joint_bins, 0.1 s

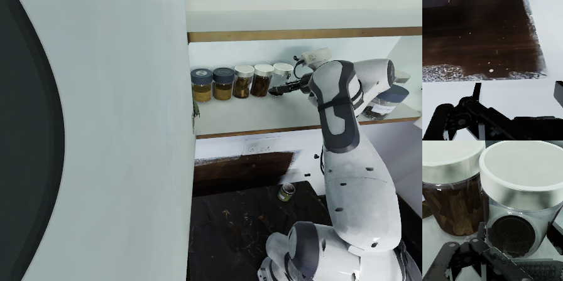R joints -35 -24 16 -101 53 117 123, 568 -298 739, 76 42 -50, 48 -88 0, 76. L joints 0 -62 11 -161 6 127 2, 352 364 395, 47 -2 -88, -2 100 -3, 88. Camera -86 32 1091, 69 -3 -72, -4 -100 0

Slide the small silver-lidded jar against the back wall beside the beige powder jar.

128 128 128 128 128 128 128 255 128 128 128 128 128 128 128 255
